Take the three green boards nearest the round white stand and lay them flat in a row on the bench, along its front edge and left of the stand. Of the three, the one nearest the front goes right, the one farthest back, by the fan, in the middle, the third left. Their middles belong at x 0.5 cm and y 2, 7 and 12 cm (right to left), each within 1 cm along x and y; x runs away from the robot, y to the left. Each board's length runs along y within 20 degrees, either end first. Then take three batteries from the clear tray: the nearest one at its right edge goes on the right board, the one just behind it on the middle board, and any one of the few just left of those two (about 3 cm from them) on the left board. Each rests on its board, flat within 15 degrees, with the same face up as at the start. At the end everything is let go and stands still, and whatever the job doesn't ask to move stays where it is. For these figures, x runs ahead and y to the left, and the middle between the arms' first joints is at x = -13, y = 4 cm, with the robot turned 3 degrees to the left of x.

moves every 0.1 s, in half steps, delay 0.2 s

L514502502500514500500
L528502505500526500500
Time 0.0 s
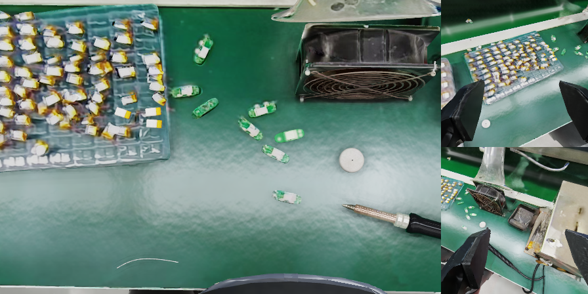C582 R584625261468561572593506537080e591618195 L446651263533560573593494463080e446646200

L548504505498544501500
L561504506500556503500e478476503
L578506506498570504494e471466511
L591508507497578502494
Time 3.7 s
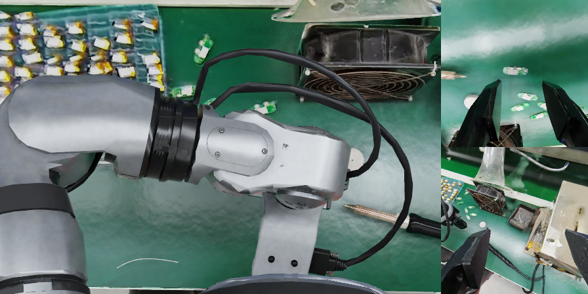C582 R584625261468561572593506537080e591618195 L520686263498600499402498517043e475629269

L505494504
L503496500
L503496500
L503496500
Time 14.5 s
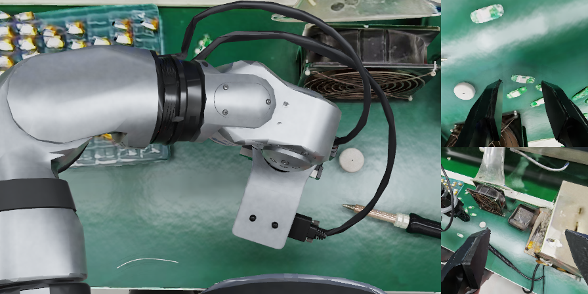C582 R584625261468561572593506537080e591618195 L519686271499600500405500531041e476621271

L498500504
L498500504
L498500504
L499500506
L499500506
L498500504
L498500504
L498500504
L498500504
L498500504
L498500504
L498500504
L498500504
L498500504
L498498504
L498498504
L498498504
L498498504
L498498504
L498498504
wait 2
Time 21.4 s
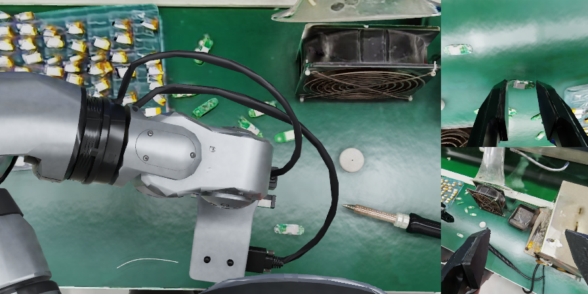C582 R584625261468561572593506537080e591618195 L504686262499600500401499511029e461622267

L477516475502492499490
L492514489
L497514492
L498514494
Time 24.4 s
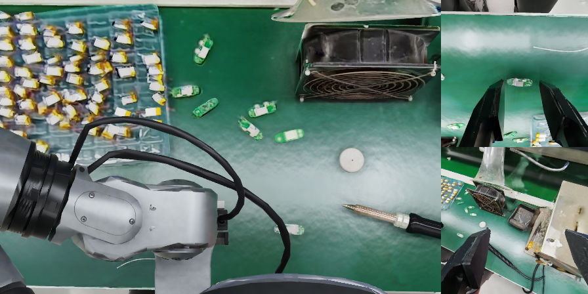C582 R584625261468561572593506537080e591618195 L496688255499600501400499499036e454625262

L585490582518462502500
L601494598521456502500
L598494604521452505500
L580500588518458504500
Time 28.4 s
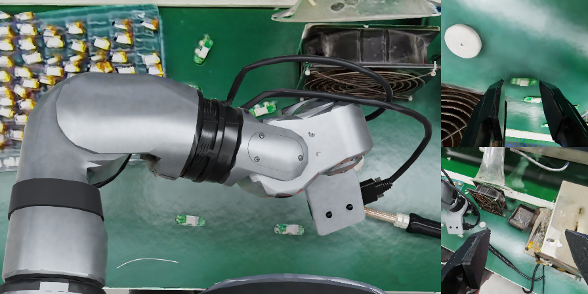C582 R584625261468561572593506537080e591618195 L523689278494599516406499466036e482628269

L497506495
L498506494
L498506494
L498506494
L497506495
L497506495
L498506494
L498506494
L498506494
L497506495
L497506495
L498506494
L498506494
L498506494
L498506494
L497506495
L497506495
L498506494
L498506494
L498506494
L498506494
L497506495
L497506495
L498508494
L498510494
L497510495
L497512495
L500500500500500500500
hold
L499498498
hold
L502498496
L501496492
L501498492
L501502492
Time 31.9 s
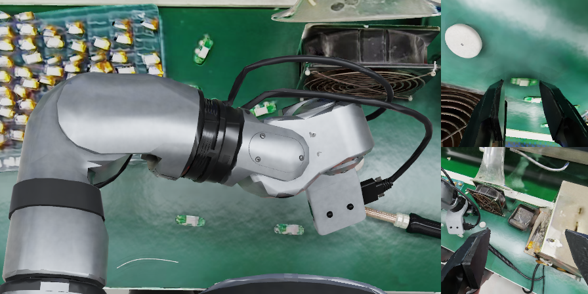C582 R584625261468561572593506537080e591618195 L523689278494598516406500465036e482628269

L501506494
L499508496
L497510495
L498510497
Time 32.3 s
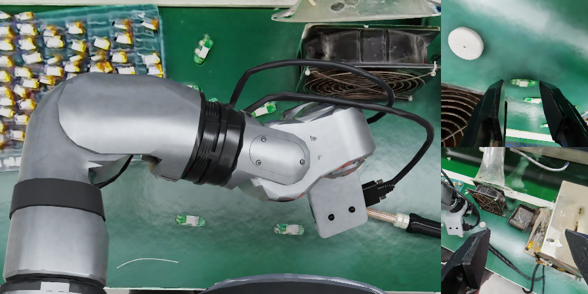C582 R584625261468561572593506537080e591618195 L523689277494599516406500465036e482628269

L498508497
L499506498
L499506498
L499506498
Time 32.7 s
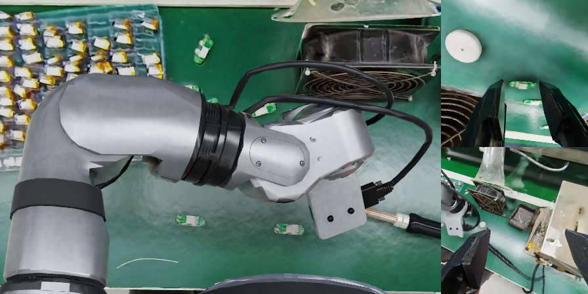C582 R584625261468561572593506537080e591618195 L523690277494599516406499465036e482629269

L499506498
L499504498
L498504497
L498504497
L498504497
L498504497
L498504497
L500504497
L500504497
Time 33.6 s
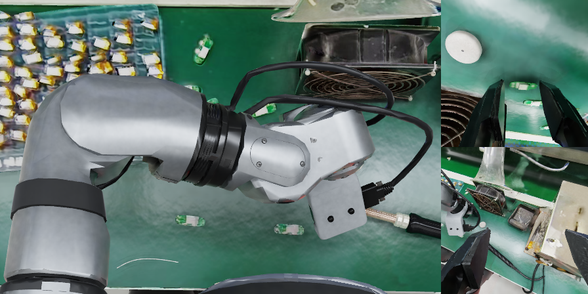C582 R584625261468561572593506537080e591618195 L523690277494599516406500465036e482629269

L499504498
L499504498
L499504498
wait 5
L497502500
L496500501
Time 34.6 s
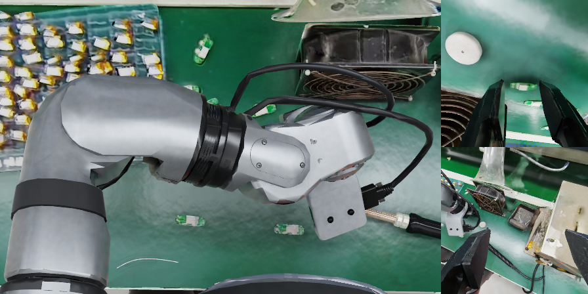C582 R584625261468561572593506537080e591618195 L523690277494598516406500466036e482629269

L497500500498502501486
L499500498498502501486
L497500500498500501491
L497500500498500501493
L497500500498500501494
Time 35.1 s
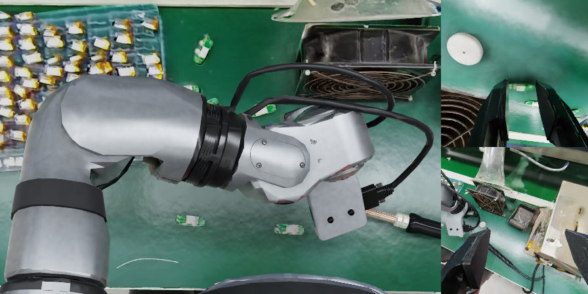C582 R584625261468561572593506537080e591618195 L523690277494598516406500466028e482629269

L497500500498500501494
L497490500
L497478500
L484472474494510499490
L474470452489520495490
L450480413482538496504
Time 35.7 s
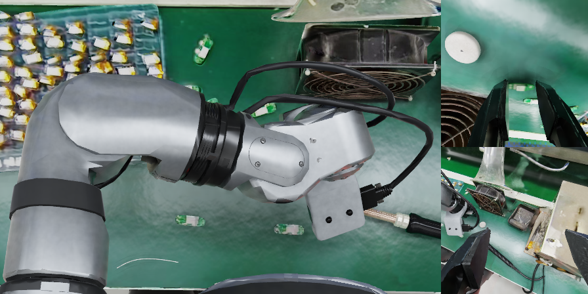C582 R584625261468561572593506537080e591618195 L522689276494598516405499467028e481628269

L438486385477550495500
L439500386478550496500
L452512401480544497500
L474516442489526498500
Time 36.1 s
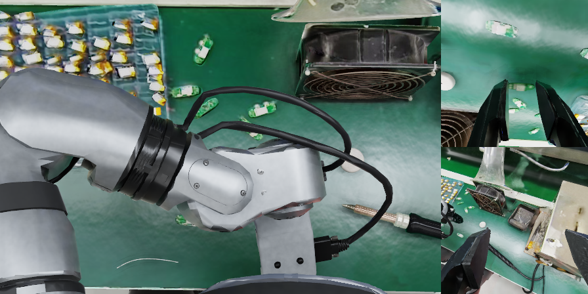C582 R584625261468561572593506537080e591618195 L513686263497600506401498486028e472626269

L486516473496512501500
L496514491
L498514494
L498510497
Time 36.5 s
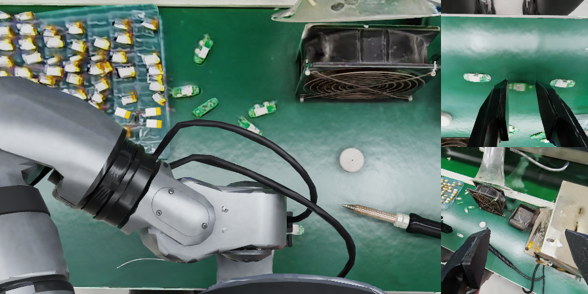C582 R584625261468561572593506537080e591618195 L509688254499600501400499501028e468627268

L496508498
L496504498
L496504498
L496504498
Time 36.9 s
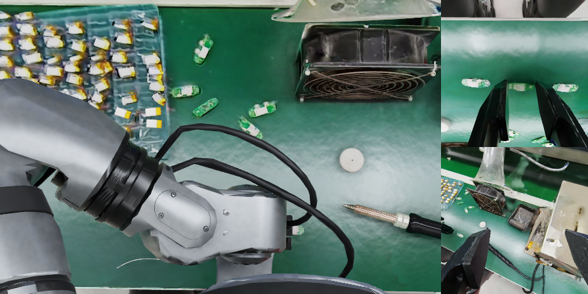C582 R584625261468561572593506537080e591618195 L509690253499600501400499501028e468628268

L497504500
L497502500
L496502498
L498502497
L497502500
L496500498
L496498498498500501490
L496498498498500501514
L496500498498500501508
L498500497
L498500497
